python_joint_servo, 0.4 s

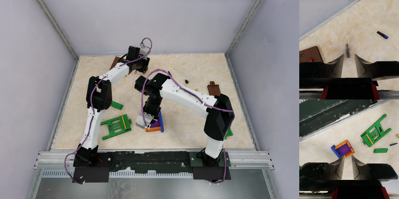R joints 53 106 95 -79 -27 -106, 179 3 152, -39 28 -88, 39 91 12, 23. L joints -23 142 120 -17 8 7, 585 39 60, 64 -43 -64, -55 -84 2, 37. Camera -108 -19 862, 48 3 -88, 0 -100 -3
right.servo_j([0.921, 1.844, 1.650, -1.383, -0.471, -1.854])
right.gripper.move(0.023)
left.servo_j([-0.403, 2.484, 2.091, -0.304, 0.141, 0.122])
left.gripper.move(0.037)

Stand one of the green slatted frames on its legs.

right.gripper.move(0.024)
left.servo_j([-0.419, 2.560, 2.200, -0.324, 0.070, 0.080])
